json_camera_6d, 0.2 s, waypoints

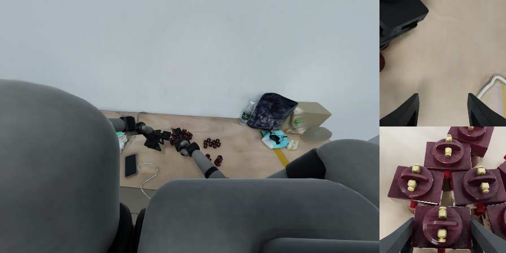R -82 112 804, -42 -2 91, 84 -38 38, 47. L -171 119 664, 34 69 64, -18 71 -68, 44. Base. Camera 702, 0 -69 -72
{"right": {"position": [-0.082, 0.112, 0.804], "rotation": [-0.344, -0.923, -0.173, 0.842, -0.385, 0.378], "gripper": 0.047}, "left": {"position": [-0.171, 0.119, 0.664], "rotation": [0.923, -0.114, -0.366, -0.181, 0.712, -0.679], "gripper": 0.044}, "base": [0.000, 0.000, 0.000]}

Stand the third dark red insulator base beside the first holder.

{"right": {"position": [-0.079, 0.107, 0.793], "rotation": [-0.346, -0.921, -0.176, 0.841, -0.388, 0.377], "gripper": 0.040}, "left": {"position": [-0.171, 0.119, 0.664], "rotation": [0.923, -0.112, -0.367, -0.183, 0.711, -0.679], "gripper": 0.045}, "base": [0.000, 0.000, 0.000]}
